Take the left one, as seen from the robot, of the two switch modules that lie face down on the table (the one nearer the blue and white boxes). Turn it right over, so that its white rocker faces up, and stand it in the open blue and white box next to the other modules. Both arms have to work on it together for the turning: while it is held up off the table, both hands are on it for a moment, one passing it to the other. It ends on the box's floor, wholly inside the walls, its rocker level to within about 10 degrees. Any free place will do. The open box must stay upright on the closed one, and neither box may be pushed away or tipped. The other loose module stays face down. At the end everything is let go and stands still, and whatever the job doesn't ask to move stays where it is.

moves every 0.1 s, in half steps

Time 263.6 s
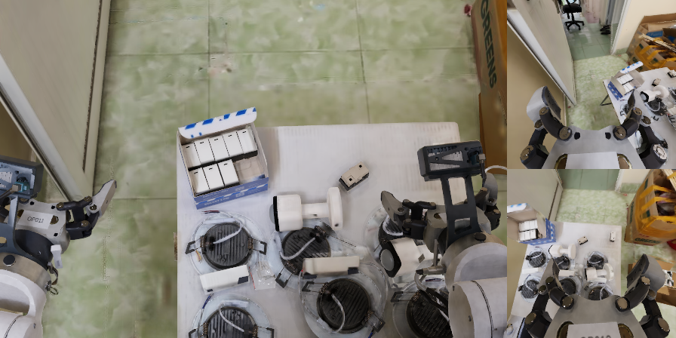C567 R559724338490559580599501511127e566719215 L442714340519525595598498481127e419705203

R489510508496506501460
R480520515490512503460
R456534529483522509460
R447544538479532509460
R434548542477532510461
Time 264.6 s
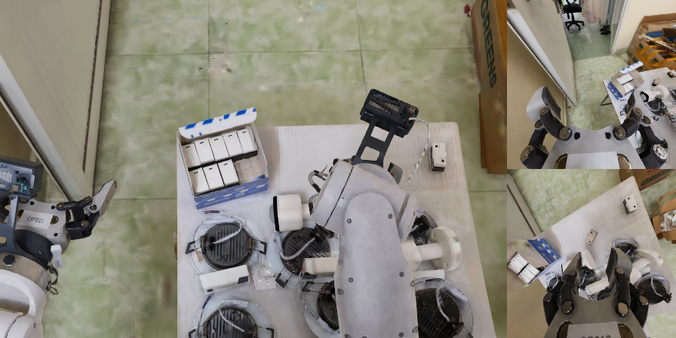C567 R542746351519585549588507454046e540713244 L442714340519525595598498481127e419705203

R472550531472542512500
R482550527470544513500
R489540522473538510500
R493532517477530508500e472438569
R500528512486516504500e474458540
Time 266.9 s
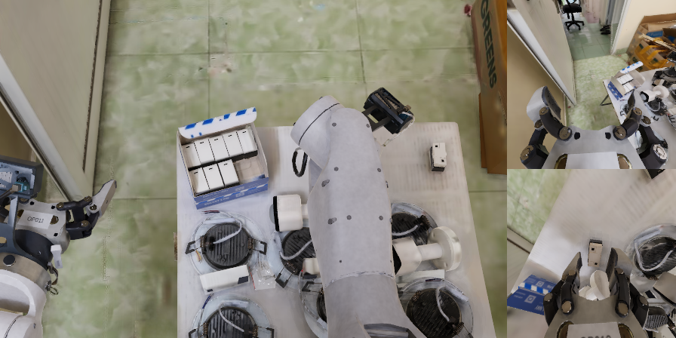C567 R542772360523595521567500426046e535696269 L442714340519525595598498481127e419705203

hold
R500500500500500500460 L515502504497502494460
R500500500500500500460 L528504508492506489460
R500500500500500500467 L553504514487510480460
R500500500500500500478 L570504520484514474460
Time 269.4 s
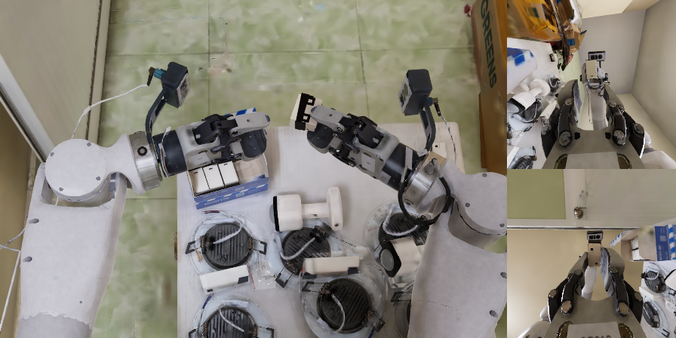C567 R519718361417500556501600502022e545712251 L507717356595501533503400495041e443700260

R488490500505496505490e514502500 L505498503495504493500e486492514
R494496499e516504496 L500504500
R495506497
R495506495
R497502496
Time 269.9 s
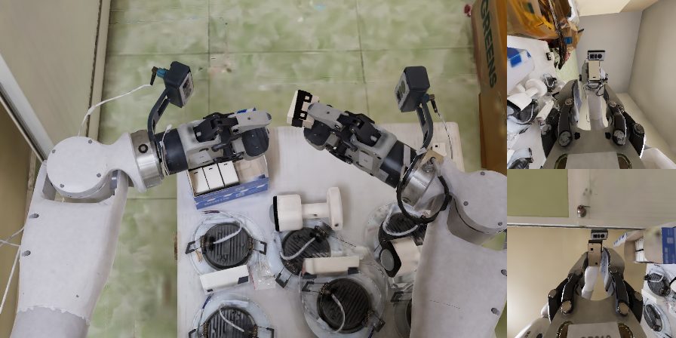C567 R518717361416497555499600504022e547712252 L507717356595500531501400496041e441699262

R496502499
hold
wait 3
L513498504
L524494509
L536494511
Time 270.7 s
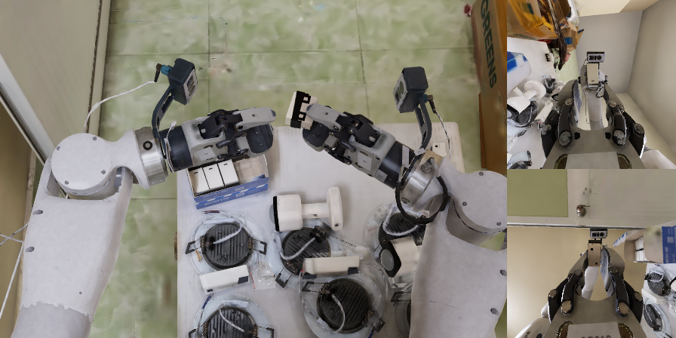C567 R518717361416497555499600503022e547712251 L509717357595500531501400496041e442699262

L540496512
L531498507
L523498505
L512500502
L508500501
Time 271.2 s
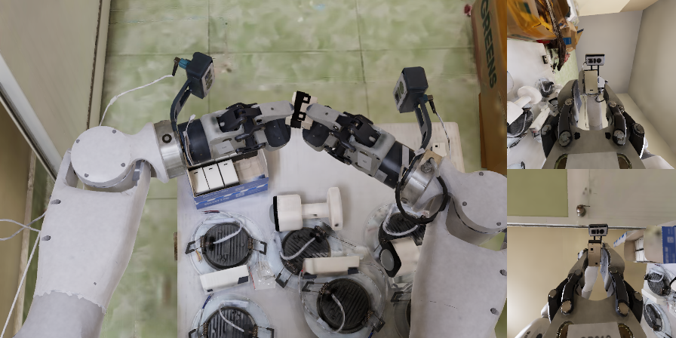C567 R518717361416497555499600503022e547712251 L515716359595500531501400496041e444696265

hold
hold
hold
hold
hold
L500500500500500500460
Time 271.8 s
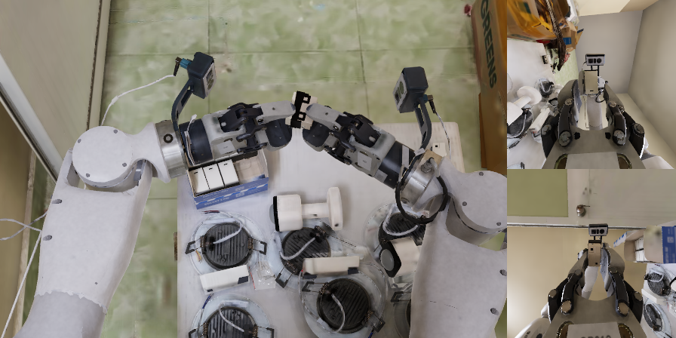C567 R518717361416497555499600503022e547712251 L515716359595500531501400496035e445696265

L500500500500500500460
L500500500500500500472
L500500500502500500479
L500500500502500500479
L500500500500500500479
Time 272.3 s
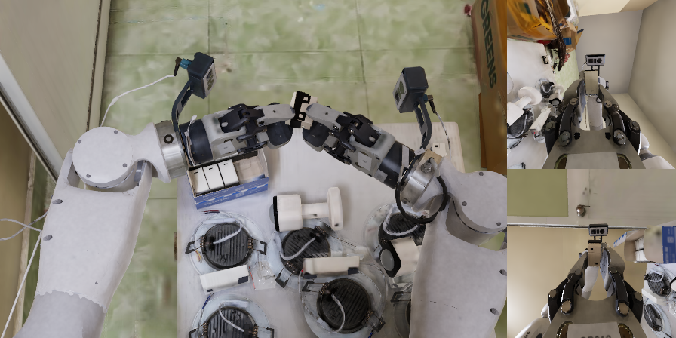C567 R518717361416497555499600503022e547712251 L515716359595500531501400496022e445696265

hold
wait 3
R500500498500500500522
R500500498500500500522
R500500500500500502518
hold
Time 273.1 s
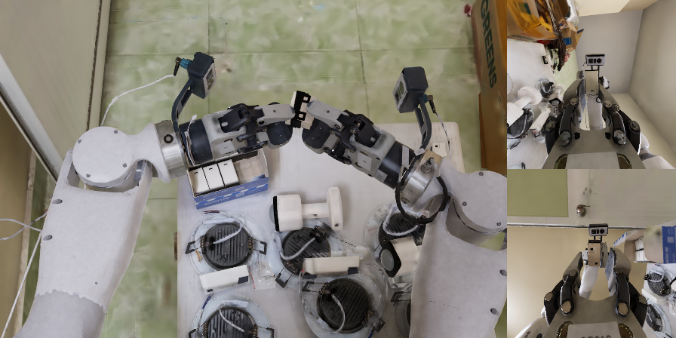C567 R518717361416497555499600503042e547712251 L515716359595500531501400496022e444696265

hold
hold
hold
R515500492 L487502494499498506490
R530500481 L474504488500496512490
R555504463 L465512485499488536490
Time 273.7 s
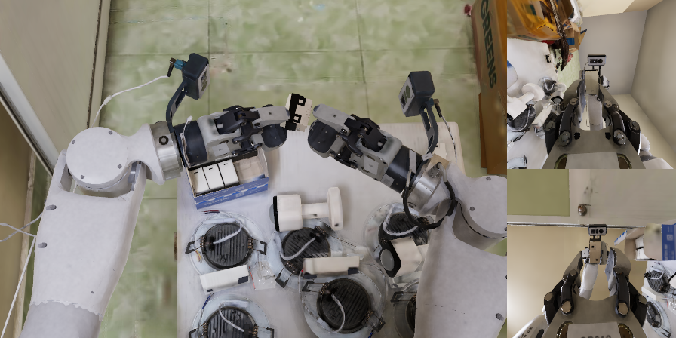C567 R521717358416496554498600504042e549713249 L512717358594508534510400497022e443699262

R571506451e558524453 L468520487499482557490
R579508446e571524445 L473512484502480564490
R572516441497500494500 L477514481502480564490
R557510447 L481518481502482564490
R554504457 L483522482500484565490
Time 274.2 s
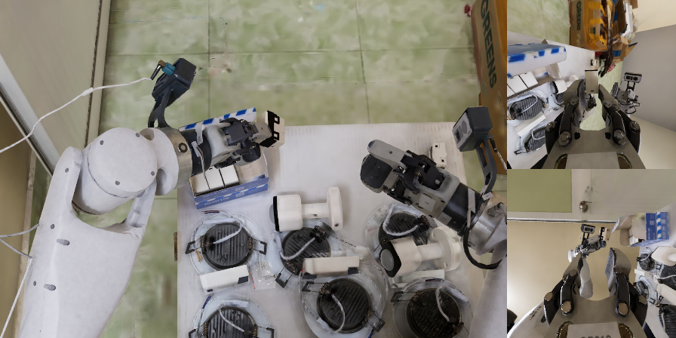C567 R538717346416497555498600504042e560717239 L505724355566558548563422507022e439704253

R538504470e553504464 L487528484500484565490
R527504480e558502467 L488530488500484565490
R506512487 L493534491500484565490
R497506494 L491538495500484565490
Re531496489 L491544497498484565490e553472541
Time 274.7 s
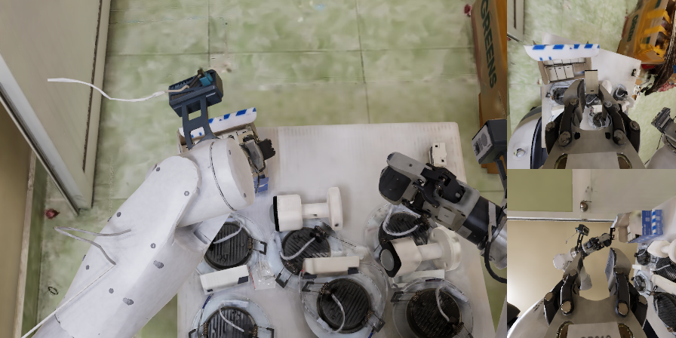C567 R543717342417496555498600504042e567718234 L499734353514583554593470522022e440700261

Re540496486 L494546501497484563490e599478513
R497510496 L503556504496490541490
R495506497 L501568506495494521490
L486560512498494510490e537496488
Re537492490 L493544509e532500485
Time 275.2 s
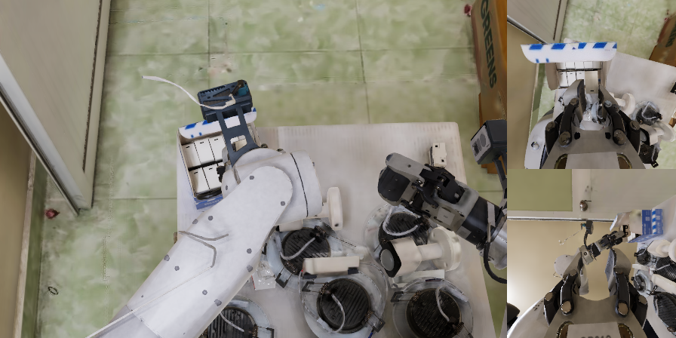C567 R543717342417496555498600504042e571717232 L498746356487583554596496529022e455696262

Re537492490 L498526500
R497508496 L495514497
L498504498
hold
hold
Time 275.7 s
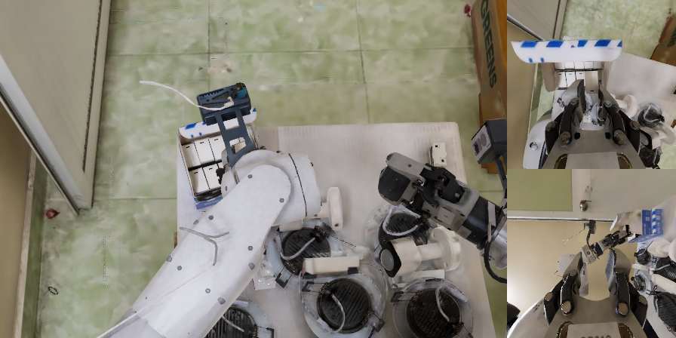C567 R543717342416497555499600503042e575716231 L497748356487583554595496530022e457696261

hold
hold
hold
hold
hold
L500504500
